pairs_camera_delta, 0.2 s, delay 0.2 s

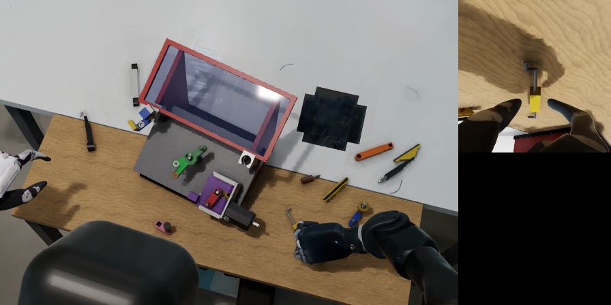R 164 187 1334, -22 -7 97, -88 45 -16, 28, tips 1 88 168, 1 138 181, -12 97 120, -32 101 120, -51 103 119. L -344 37 1190, 65 -3 76, 18 -97 -19, 39, tips -13 106 157, -14 165 162, 5 116 106, 20 117 104, 41 119 105. Camera 1315, 0 -41 -91

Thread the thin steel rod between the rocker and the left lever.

R: position x=-4 y=-1 z=+13 rotation rx=-0.4 ry=-1.2 rz=+0.2 grip=-2 thumb thumb_x=+0 thumb_y=+0 thumb_z=+0 index index_x=+0 index_y=+0 index_z=+0 | L: position x=+0 y=+0 z=+0 rotation rx=+0.1 ry=+0.0 rz=+0.1 grip=-1 thumb thumb_x=+0 thumb_y=+0 thumb_z=+0
